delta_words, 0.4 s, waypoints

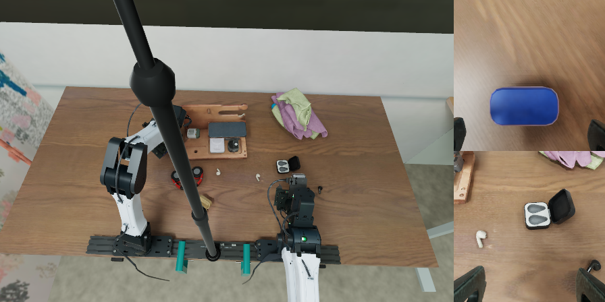R 231 853 338, 6 56 83, 100 -2 -6, 63. L -251 924 555, -37 88 29, 61 0 79, 86. Camera 1001, 1 87 49, 100 -1 0

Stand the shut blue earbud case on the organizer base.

R right 0 tipaway 0 L left 9 down 28 away 6 ccw 1 open 1
